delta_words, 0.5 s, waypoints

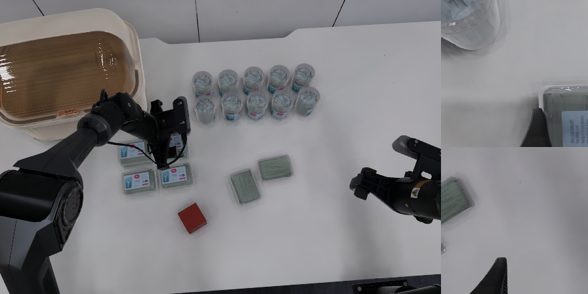R 306 656 146, -9 96 28, 93 18 -32, 97. L -108 796 302, 40 91 7, 16 0 -99, 56. Camera 845, 0 94 34, 100 0 0

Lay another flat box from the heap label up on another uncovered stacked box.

R right 0 close 1 L left 2 up 9 near 3 open 15
